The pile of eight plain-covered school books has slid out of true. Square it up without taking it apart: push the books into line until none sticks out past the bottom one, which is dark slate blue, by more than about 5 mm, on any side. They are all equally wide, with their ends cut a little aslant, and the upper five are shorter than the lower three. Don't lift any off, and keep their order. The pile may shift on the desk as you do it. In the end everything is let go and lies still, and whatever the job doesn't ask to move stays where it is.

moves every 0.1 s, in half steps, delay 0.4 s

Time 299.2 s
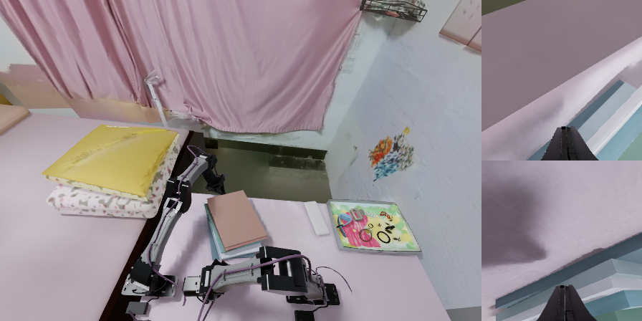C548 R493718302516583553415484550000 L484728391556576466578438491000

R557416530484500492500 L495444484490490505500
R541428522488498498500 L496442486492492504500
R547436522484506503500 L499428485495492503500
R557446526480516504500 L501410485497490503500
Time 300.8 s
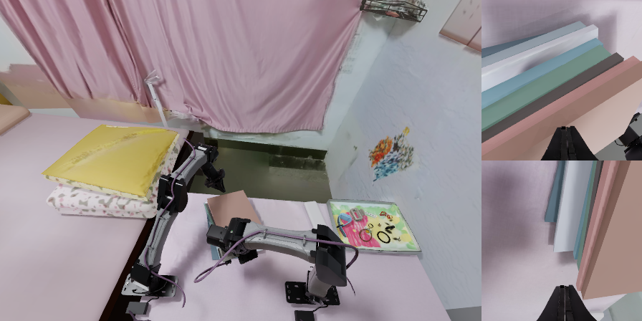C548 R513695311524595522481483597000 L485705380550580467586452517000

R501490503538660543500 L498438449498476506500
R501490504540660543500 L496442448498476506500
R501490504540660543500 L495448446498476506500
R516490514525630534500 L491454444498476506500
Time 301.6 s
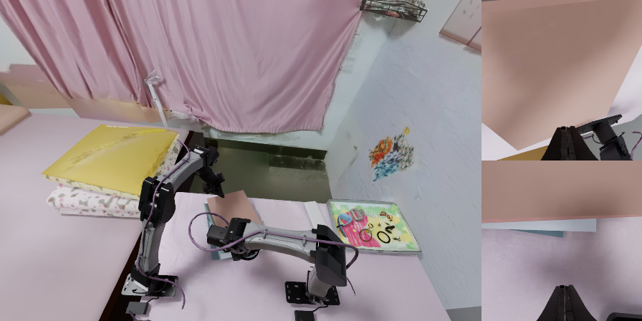C548 R511695312523596519595474515000 L485693363548583471585464537000

R531500521490550524500 L485478444499478502500
R525502521492548525500 L483484444499478502500
R520502523494546525500 L481486443499478502500
R515502524494546525500 L483490446499478502500
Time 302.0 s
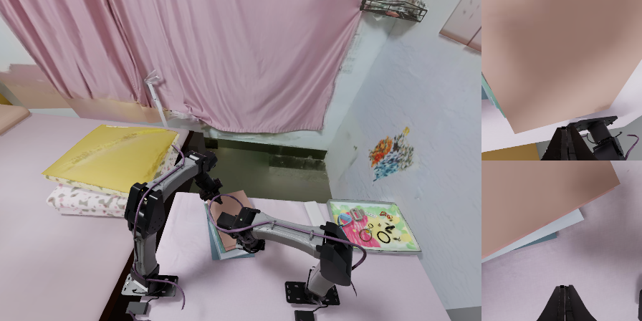C548 R519695316519598505596482480000 L483691353547584474582468547000

R514504526495546526500 L483494446500480500500
R514506528495548526500 L480498447500480500500
R514506528495548526500 L480502447500480500500
R511504529497546527500 L479504449500480500500
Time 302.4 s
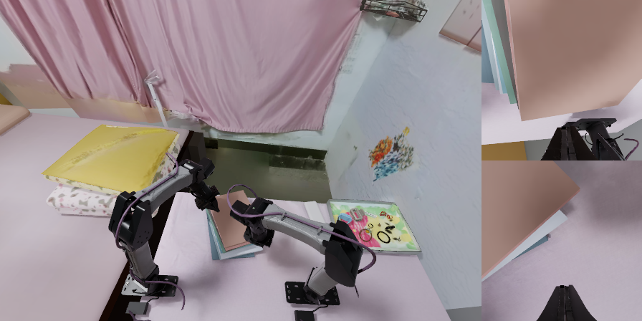C548 R524697319511599493589487457000 L480691344547585476578472555000

R511504531497546527500 L481506451500480500500
R511502531499546527500 L480510453500480500500
R512502534499546527500 L480514453498480499500
R512502534501546528500 L477516454498482499500
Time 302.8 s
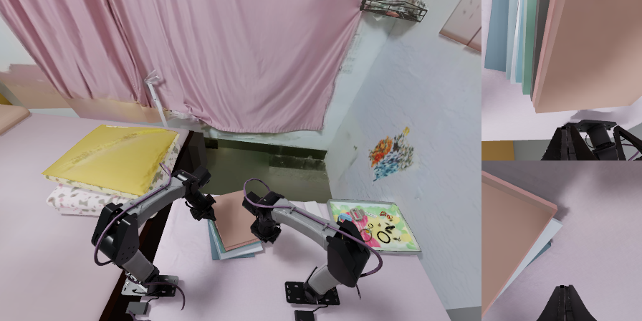C548 R529699323499599484576491435000 L477693335547585479574474562000

R511502535501546528500 L477518454498482499500
R504500527503532522500 L487510470501486498500
R503498528506528521500 L488510473501488498500
R504496527506526521500 L489510477501488498500
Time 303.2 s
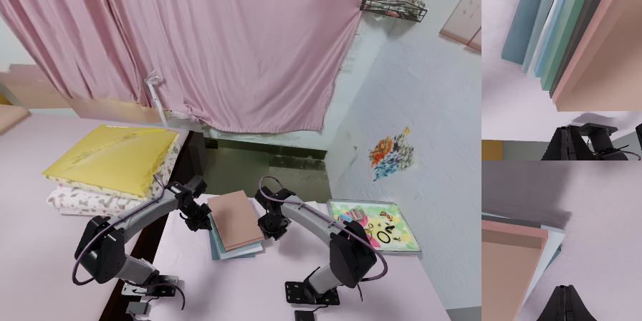C548 R533701327484597481558493419000 L473697326547586481569478569000

R509498529506528519500 L486514474501488498500
R507496523508520513500 L488506479501492498500
R503494522508516513500 L492502485501494496500
R504494520509514511500 L494502487501494496500
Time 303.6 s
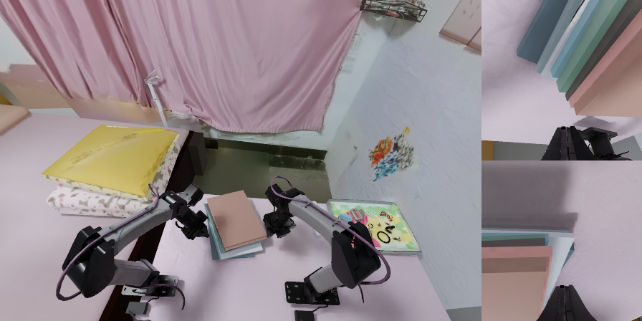C548 R535702329472594481543494410000 L471700321548586483564479574000

R507496522509516511500 L491506482501494498500
R508496520509516511500 L490506480501494498500
R506494519509514511500 L491506482
R507494522511514512500 L491506482501494498500
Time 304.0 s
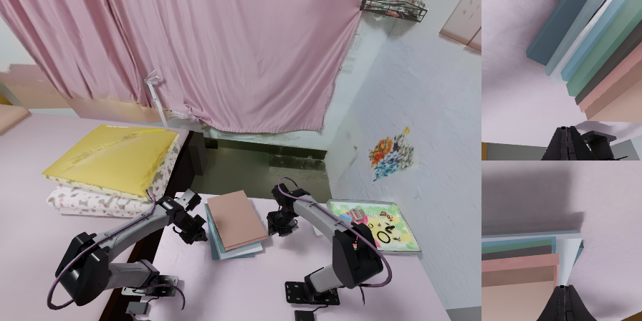C548 R537702331465592483534495406000 L470702319548586484562479576000

R504494518512510508500 L492504485
R503494516511508506500 L495500490
R499494515511504504500 L496496494
R499494515511502504500 L497496495
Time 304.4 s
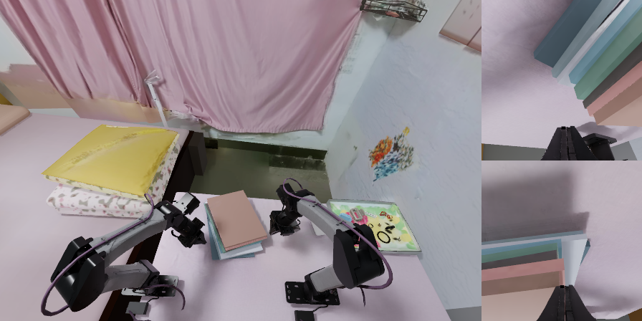C548 R539703332460590484526495404000 L469704316548586485560480577000

R502494513512502502500 L496496494
R502494511510502501500 L496496494
R503494510508502501500 L497498495
R503498510 L497500495
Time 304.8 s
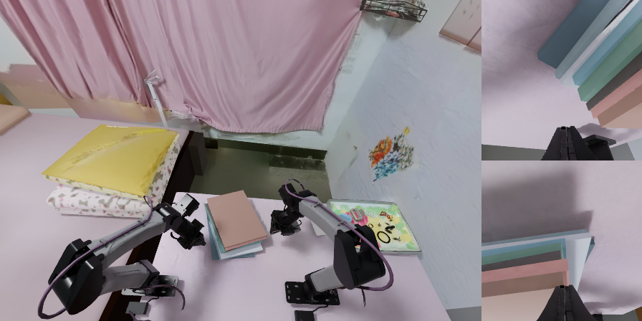C548 R539703333458590486524496403000 L469704316549586485559480578000

R503500505
hold
hold
hold
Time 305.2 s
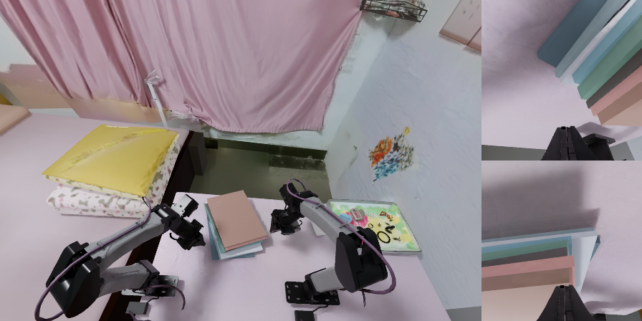C548 R539702334457590489523500403000 L468704315549586486559479578000

R501530503 L499528497
R499560504 L499558497
R498560506 L499558497
R496568513 L504564506
R493572521 L509568511506500496500
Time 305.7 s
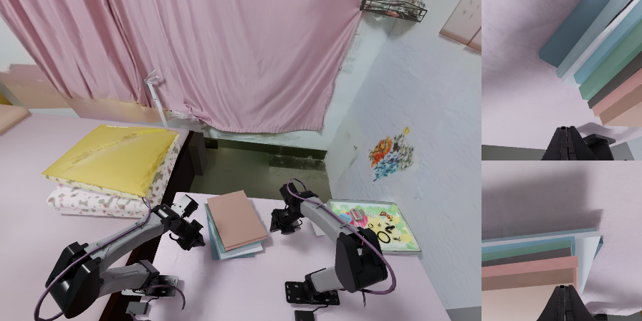C548 R539702334457590490523500403000 L468705315549586486559479578000

R492564518 L509558511504500495500
R492570516 L507564511504500495500
R491574520 L511566516506500494500
R492564518 L511558512506502496500
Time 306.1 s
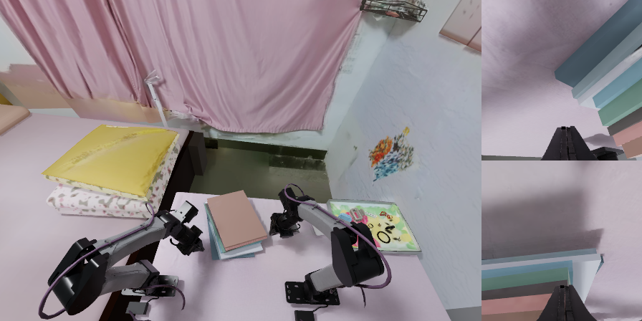C548 R539712334457590489523499403000 L466716313548586484559481579000

R492548512 L513534513506502496500
R489528513 L519508519509502492500
R488518511 L533502522508500494500
R487516502 L541504516
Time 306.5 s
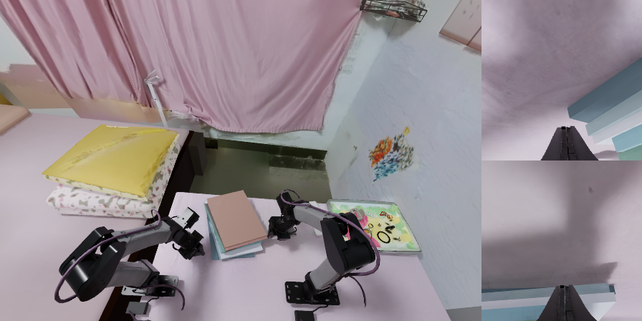C548 R539723335458590488522498403000 L465728311547587482559484579000

R473508493 L552504515
R460502487 L559498524
R458498486496496505500 L559494533505496497500
R463494492497498509500 L551496530
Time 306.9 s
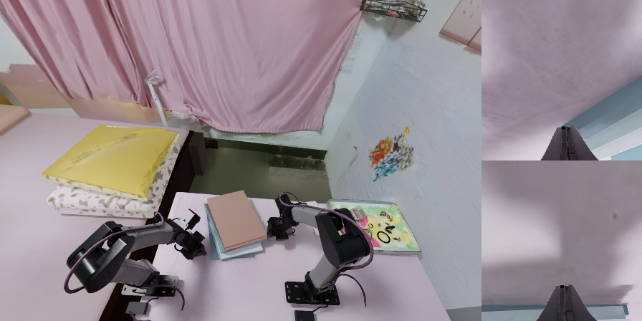C548 R538726337457590492522502402000 L469729313549586485559480578000

R472494497496498511500 L542494527506496496500
R472494497498498512500 L535490527507498492500
R473494497499496510500 L526492524506498494500
R473494497499496510500 L519494519504500495500
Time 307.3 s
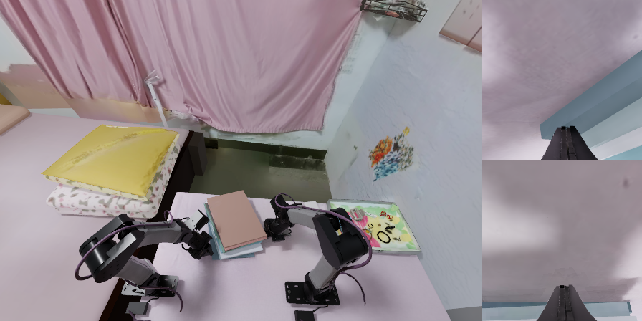C548 R534726335457590491523501403000 L476729314549586485560480578000

R473494497499496510500 L514496513
R473494497499496510500 L514496513
R478494497499498510500 L514496513
R484496499497498508500 L514496513
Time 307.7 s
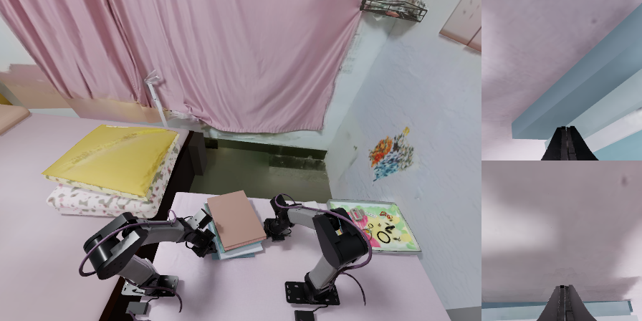C548 R534726335457590491522500402000 L479728316551585486558478578000

R489498501 L514494513
R492498499 L514492513506500496500
R492498499 L514492513506500494500
R492498499 L514490513506500494500
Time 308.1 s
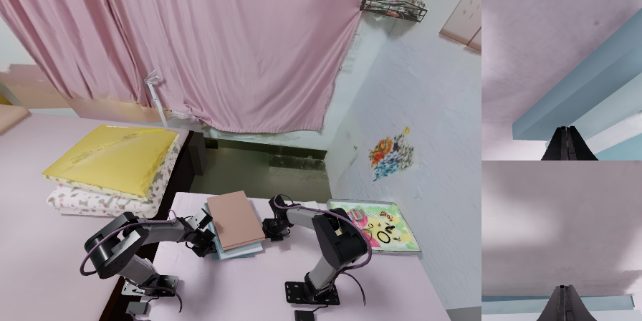C548 R532725335455589490523501403000 L479729316550585485559479578000

R489498496 L514490513506500494500
R484500492500500500500 L514492513506500494500
R476498490 L514492513506500494500
R471500486 L513492513506500494500
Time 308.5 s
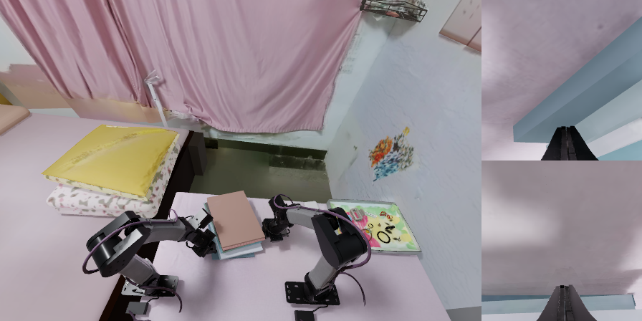C548 R532725335455589490523501403000 L479729316550586485559480578000

R458492486502500507500 L513492513506500494500
R444486485503496516500 L513492513506500494500
R429474486503492528500 L528480522511502485500
R417462489503488541500 L546468532517502476500
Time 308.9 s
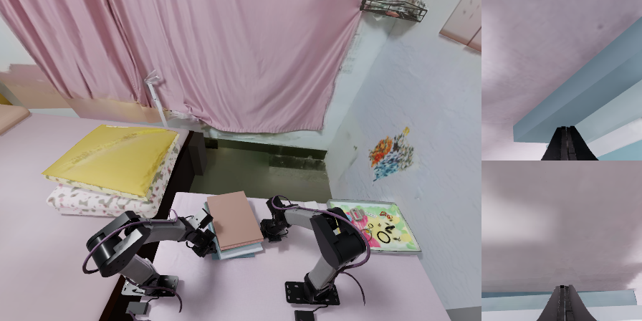C548 R529725334455589489524500403000 L479729316550586485559480578000

R415460488502486543500 L544470532517502476500
R413458490504484546500 L544470532516502478500
R413458490504484546500 L544470532516502478500
R413458490504484546500 L544470532516502478500
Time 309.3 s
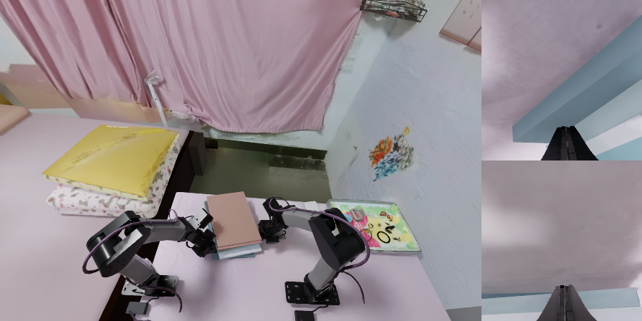C548 R528726333457590489522499402000 L479729316550586485559480578000

R413458490504484546500 L544470532516502478500
R413458490504484546500 L544470532516502478500
R413458490504484546500 L544470532516502478500
R413458490504484546500 L544470532516502478500
R442466485504488539500 L524474523513502479500
R470474482502490530500 L502478513513502481500
R495482477502492526500 L485480506512502483500
R524488472499494516500 L467484493509502486500
R551494469496496505500 L446494478503502492500
R570500469496498494500 L435508461496502501500
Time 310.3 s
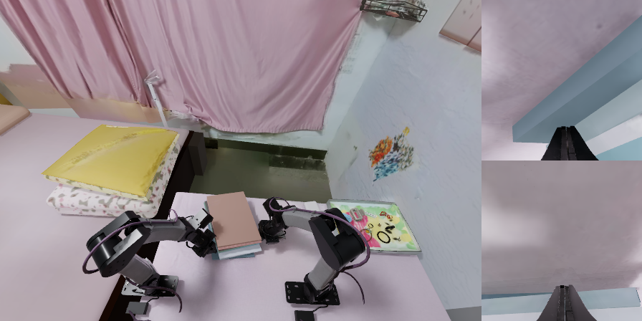C548 R528726333456589491521501402000 L479729316550585485559479578000

R563506475498498487500 L411524438486504510500
R554512483499500483500 L392540415477504520500
R541512484501498484500 L401544412473506523500
R538510488501500484500 L424542413471508522500
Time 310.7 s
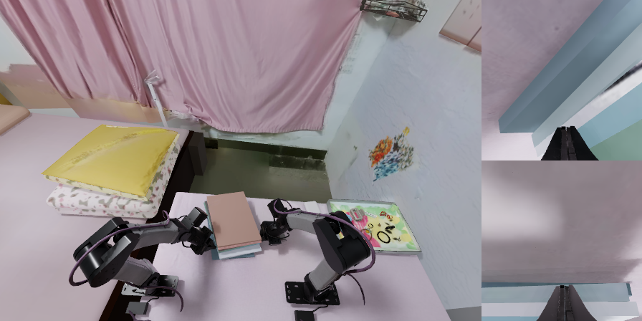C548 R529724331447584490523502403000 L478724321560580496554464576000

R537512489501500484500 L445538420471508518500
R535526491501500484500 L454536425471506518500
R532544492501500484500 L455536428471504518500
R520540496503500486500 L457554428471504518500
